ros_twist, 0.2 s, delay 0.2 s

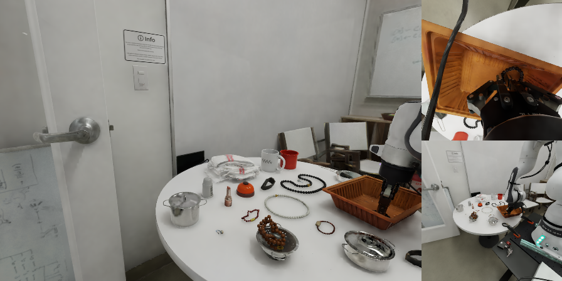R 387 -166 27, 8 -2 -100, 10 99 -1, 12. Camera 430 639 403, 61 -75 -25, -78 -63 1

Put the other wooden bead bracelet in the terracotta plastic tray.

twist: {linear: {x: 0.000, y: 0.000, z: 0.000}, angular: {x: 0.00, y: 0.00, z: 0.00}}
gripper: {position: 0.000}
